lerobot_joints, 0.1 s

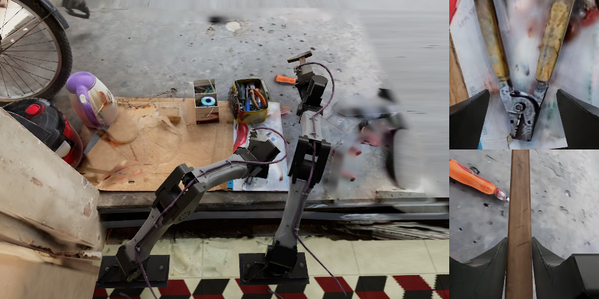R joints -17 147 125 8 -8 -32, 690 -435 129, 96 -14 -25, -1 -88 48, 26. L joints -54 134 107 -36 -23 -37, 352 -171 18, 56 -10 -82, -20 -98 -1, 76. Camera -105 -46 946, 51 -2 -86, -2 -100 2
{"right_j1.pos": -16.9, "right_j2.pos": 147.3, "right_j3.pos": 124.7, "right_j4.pos": 7.8, "right_j5.pos": -8.2, "right_j6.pos": -31.7, "right_grip.pos": 29, "left_j1.pos": -54.0, "left_j2.pos": 134.3, "left_j3.pos": 106.9, "left_j4.pos": -35.6, "left_j5.pos": -23.4, "left_j6.pos": -36.5, "left_grip.pos": 87}

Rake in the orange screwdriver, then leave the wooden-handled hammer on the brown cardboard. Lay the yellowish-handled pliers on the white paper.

{"right_j1.pos": -17.4, "right_j2.pos": 148.2, "right_j3.pos": 129.7, "right_j4.pos": 4.1, "right_j5.pos": -9.4, "right_j6.pos": -32.4, "right_grip.pos": 0, "left_j1.pos": -54.1, "left_j2.pos": 133.4, "left_j3.pos": 109.5, "left_j4.pos": -38.6, "left_j5.pos": -23.4, "left_j6.pos": -36.7, "left_grip.pos": 87}
